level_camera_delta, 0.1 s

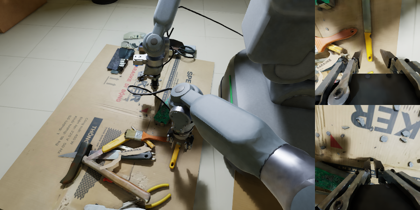R -13 709 625, 0 100 1, 1 -1 100, 10. L 81 667 299, 0 100 0, 92 -1 -40, 47. Camera 729, 0 79 61, 100 0 0

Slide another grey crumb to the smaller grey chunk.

R498495498499500500493 L500500500500500500499
